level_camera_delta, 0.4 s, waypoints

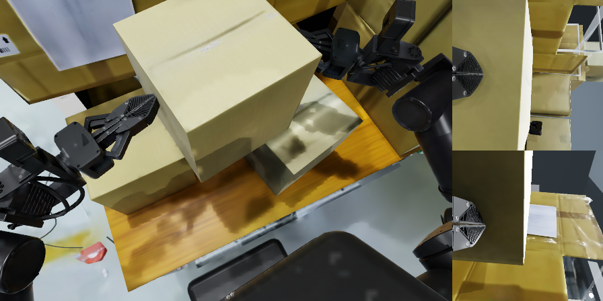R 96 412 406, -97 -6 24, 25 -5 97, 0. L -132 407 253, 73 1 68, 68 -3 -73, 0. Camera 896, 0 93 37, 100 0 0

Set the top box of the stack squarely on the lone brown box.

R430490480501496500500 L440500490501494500500
